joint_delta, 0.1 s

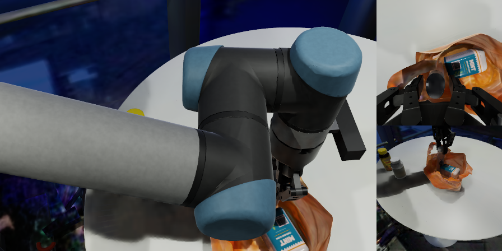R joints -202 -77 97 -110 -90 -7, 573 -90 122, 0 0 -100, -26 -97 0, 42. Camera 326 -328 730, 19 53 -83, 94 -34 0

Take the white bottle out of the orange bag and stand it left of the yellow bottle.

R500504508489500500500
